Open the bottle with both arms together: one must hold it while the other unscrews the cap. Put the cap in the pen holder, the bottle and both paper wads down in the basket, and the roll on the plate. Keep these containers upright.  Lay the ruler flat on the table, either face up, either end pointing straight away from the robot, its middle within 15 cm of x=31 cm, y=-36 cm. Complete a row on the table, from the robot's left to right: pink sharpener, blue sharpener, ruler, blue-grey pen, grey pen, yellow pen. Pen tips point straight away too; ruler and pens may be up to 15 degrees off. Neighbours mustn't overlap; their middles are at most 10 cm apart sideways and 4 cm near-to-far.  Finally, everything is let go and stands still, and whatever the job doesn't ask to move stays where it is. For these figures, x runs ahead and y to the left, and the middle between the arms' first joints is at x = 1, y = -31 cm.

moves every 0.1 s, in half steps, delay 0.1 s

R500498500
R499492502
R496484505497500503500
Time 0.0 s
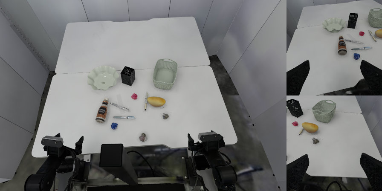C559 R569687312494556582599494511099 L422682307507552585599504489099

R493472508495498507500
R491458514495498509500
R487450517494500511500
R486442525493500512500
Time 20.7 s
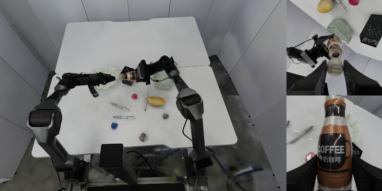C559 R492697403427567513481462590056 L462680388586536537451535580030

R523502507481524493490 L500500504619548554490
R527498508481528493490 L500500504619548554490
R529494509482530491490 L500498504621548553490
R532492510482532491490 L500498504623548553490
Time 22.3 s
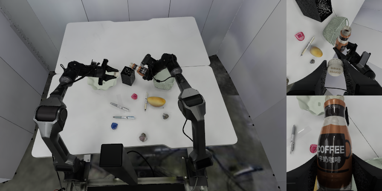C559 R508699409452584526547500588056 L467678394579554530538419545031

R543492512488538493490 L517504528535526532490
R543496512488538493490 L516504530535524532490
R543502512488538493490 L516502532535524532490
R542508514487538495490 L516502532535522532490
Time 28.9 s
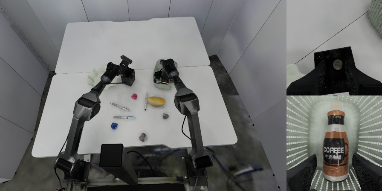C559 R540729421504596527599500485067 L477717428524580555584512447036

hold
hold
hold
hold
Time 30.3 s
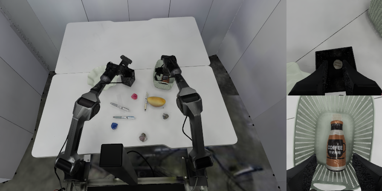C559 R540716421502594534599503486067 L476715427523581554584511447027

R537418476515500501500 L524428464502518507500
R553440462508500501500 L547456456501528509540
R563456453 L567480448500536511540
R548472463 L559488458501530509540
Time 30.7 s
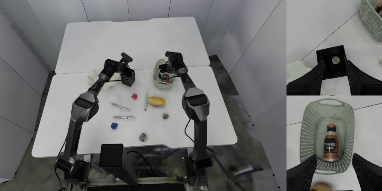C559 R546704416502592539599504486067 L478708422525583551578514439050

R545478459 L559496456498530510522
R544478451504500501500 L559500452498532510509
R536482456 L550498459499528508500
R539482453 L556502455499532508500
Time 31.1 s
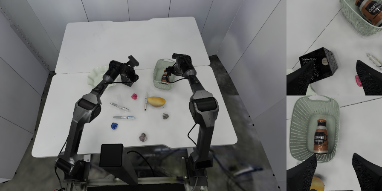C559 R555701409503592539599503486067 L487708416528585545565518426081

R540484445 L558508449498534510500
R536488450 L551508455499530508500
R536490445502500501500 L553510452499532508500
R536492439 L554514448498534510500
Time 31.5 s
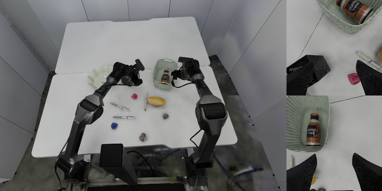C559 R561698400503592539599503486067 L494709410531586540551520416081

R530494443 L546512451498530510500
R532498439 L550514446496532509500
R532502433 L551516445496534509500
R528504438 L545516449497532507500
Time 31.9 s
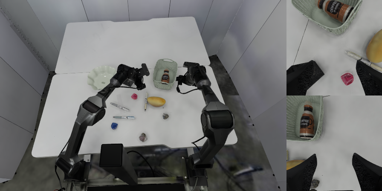C559 R568698388503592539599502487067 L502712402533589532533521408081

R525506435504502501500 L548512448499532508500
R524508430 L547510445500534506500
R523510434 L544512446497532507500
R521514433504502500500 L544514442497532507500
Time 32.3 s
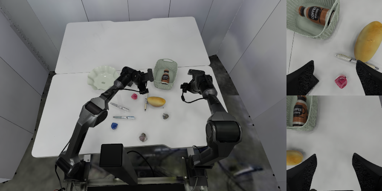C559 R572699378503592539599502486067 L508713396535590527518522404081

R521518429 L542512441497532507500
R517518432 L540510445498532506500
R515518439504504501500 L537510448498530506500
R510516450 L530512454498526506500
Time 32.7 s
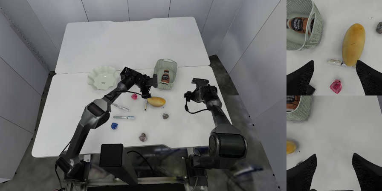C559 R576702365504592539599501486067 L514715387536591520498522402081

R507514458 L526510459499520504500
R506512466 L524506466499516504500
R504510472 L520504469499514502500
R503508480 L516502474497512501500
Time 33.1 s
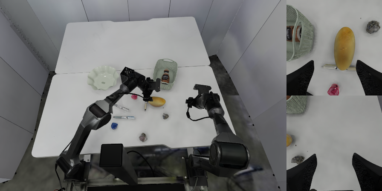C559 R577704358505592540599502485067 L517716383536592516489521403081

R502506484 L515502478497510501500
R502506484 L513502477497508501500
R500506483502502501500 L515502478499508502500
R500508483 L515502478500510500500
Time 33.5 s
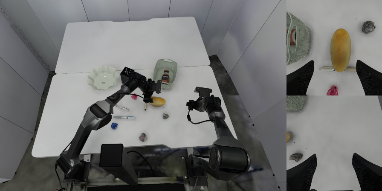C559 R578705356504592540599502485067 L518716382536592514485521403081

R501506485 L514502480500508500500
R502504490 L511502483500506500500
R501502496 L511496487
L511496489
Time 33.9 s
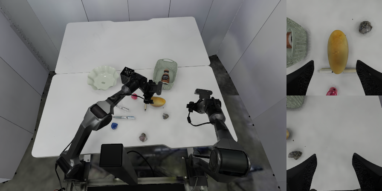C559 R578706354505592539599502485067 L518717380535593513482520404081

L510494491
L510494491
L510494491
L509494493
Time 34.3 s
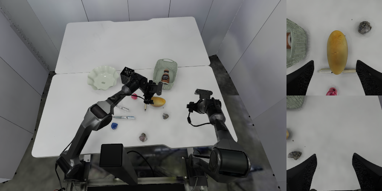C559 R578706354505591540599502485067 L519718379535593512481520404081

L505494498
L502492501
L501494503
L501492503
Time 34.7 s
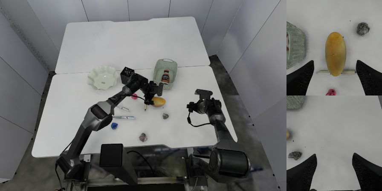C559 R578706354505591541599502484067 L519718378535593512481520404081

L501496503
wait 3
L504510501498500499500
L509524504
L517546506496498500500
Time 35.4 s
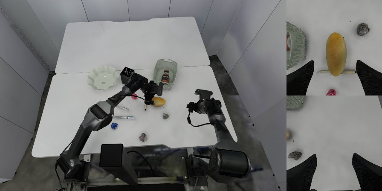C559 R578706354504591541599502484067 L520717379537592512481520404081

L521570506493498502500
L522584504492498503500
L523584502492496503500
L519564501495496502500
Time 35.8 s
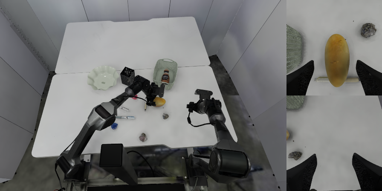C559 R578706354504591541599502484067 L523727380536593510481518403081

L513546501
L506528500
L504518501
L503514499
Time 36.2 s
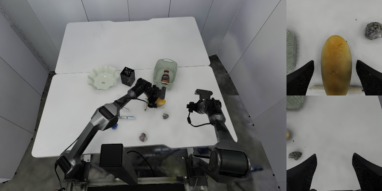C559 R578706354504591541599502484067 L525731380536593510482517403081

L501514498
L501516498497498501495
L501516498497498501495
L499514497497500501490
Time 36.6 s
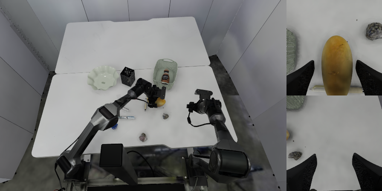C559 R578706354504591541599502484067 L525732380536593510482517403079

L501508498497500501490
L501502498500500500490
L499500497500500500490
L499500497499500502490
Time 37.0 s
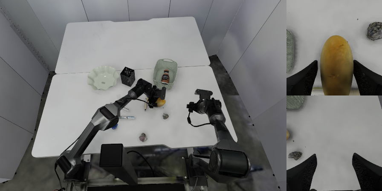C559 R578706354504591541599502484067 L525734380535593509482516403063

L498496499500500500490
L500494500500500500490
L498498499500500500490
L498498499500500500490
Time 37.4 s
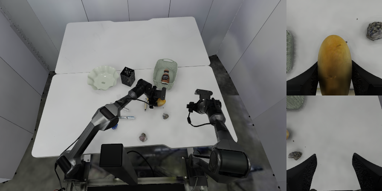C559 R578706354504591541599502484067 L525733380535593509482517403051

L498498499500500500490
L499496502500500500495
L499496502500500500495
L499480502503500499495
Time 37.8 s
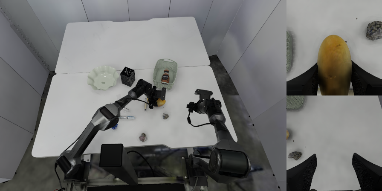C559 R578706354504591541599502484067 L525734380535593509482516403050

L500466500503500497505
L498436499507500494500
L498414499507500492500
L500420500507500492500
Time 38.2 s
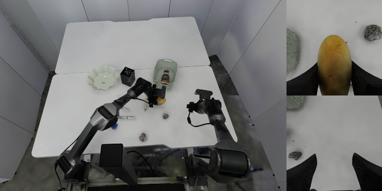C559 R578706354504591541599502484067 L525725380538592512483520403050

L501434498505500493500
L500466496
L500486496
L499494497
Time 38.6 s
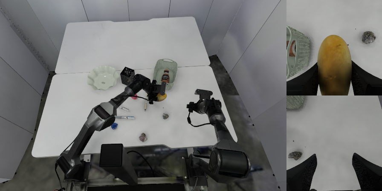C559 R578706354504591541599502484067 L525717380541590515484523404050

hold
hold
hold
hold
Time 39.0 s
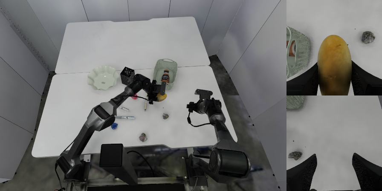C559 R578706354504591541599502484067 L525717380540590514483522404050

hold
hold
hold
hold
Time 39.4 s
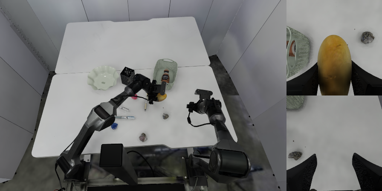C559 R578706354504591541599502484067 L525717380540590514484522404050

hold
R493502502 L489494511503498499500
R489506502498496499500 L479488522503494499500
R486506503 L461480541503490497500
R485508505496494500500 L446476557503486497500
R487508506496494500500 L440476561503484497500
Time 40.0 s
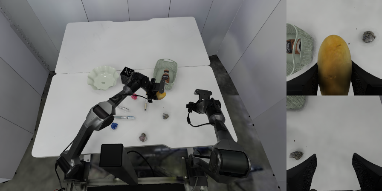C559 R577706354504591540599503485067 L521713384541589517488524404050

R485510507494492500500 L437472559505484498500
R479510509492492499500 L435468559506484496500
R475510510492490499500 L434466556506484496500
R481508506494492500500 L452480542503488497500
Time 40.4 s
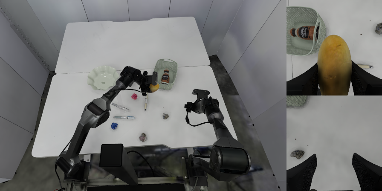C559 R574708355502592538599503488067 L512707393542588523497527404050

R481510506492492499500 L448484540503488499500
R478512507492490499500 L441482542504486500500
R472514506490490498500 L435472548505484498500
R479510505492492499500 L447476538505488498500
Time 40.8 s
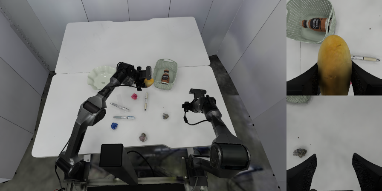C559 R571709356500593536600503492067 L504703399541587528504529404050

R479510505490492498500 L443480538505488498500
R476512506490490498500 L436476540505486498500
R472516506490488498500 L430472544505484498500
R480512503492490499500 L448480536505488498500
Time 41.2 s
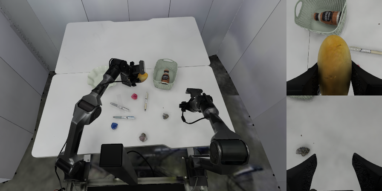C559 R568710357499594533600503495067 L495699404540586532511530405050

R478512502490490498500 L442488536503486499500
R471514504490488498500 L432490538503486499500
R466516504488488498500 L425488540503484499500
R464518504488488498500 L416500541500482500500
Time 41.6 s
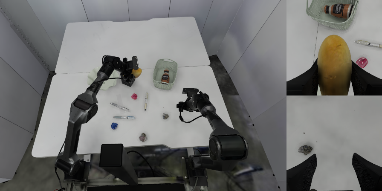C559 R563713357497596529600503501067 L485697411538585537519532407050

R465518502488488498500 L414512540499482502500
R465518502488488498500 L415520538497482501500
R477512500490490498500 L441520527497488501500
R477512500491490496500 L439526526497488503500
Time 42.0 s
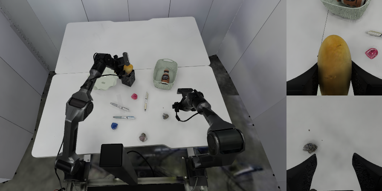C559 R559715358496597525600503506067 L473697416535585540527531409050

R473516498489490496500 L432534526495486502500
R467518498488488498500 L420540530495484502500
R477514498491490496500 L438540523495488502500
R477514498491490496500 L433544524494486504500
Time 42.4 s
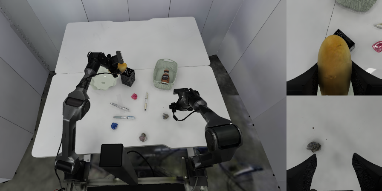C559 R555717358496598520599502511067 L461699420531586541535530411050

R472516496491490496500 L429548524492486503500
R467518496489488496500 L420552525492484503500
R475514497491490496500 L434544522495486502500
R476514495491490496500 L429540518495486502500
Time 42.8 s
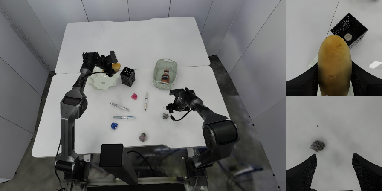C559 R551719358495598517599502515067 L452702422528587541540528413050

R474516494491490496500 L423544518495486502500
R469518492489488496500 L416550517493484502500
R479514494491492496500 L437544514495488502500
R473516492489490496500 L441556514493488502500
